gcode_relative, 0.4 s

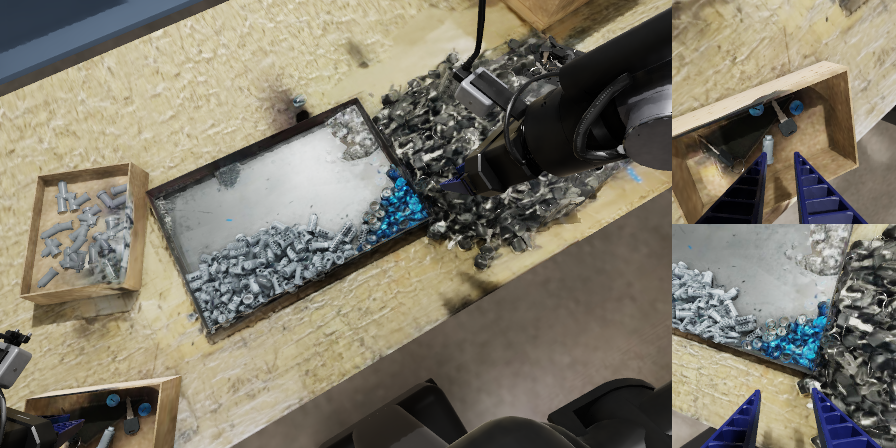R 359 -263 202, 36 32 -88, 28 -93 -23, 40. L 337 350 124, -1 -28 -96, -65 -73 22, 23. Camera 235 3 757, 25 -15 -96, -50 -87 1

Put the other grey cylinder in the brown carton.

T1 G91 G1 X0.0 Y0.0 Z0.0 A0.0 B0.0 C0.0 S40.4
T2 G91 G1 X74.6 Y-98.9 Z-28.8 A0.3 B-3.2 C1.3 S23.4
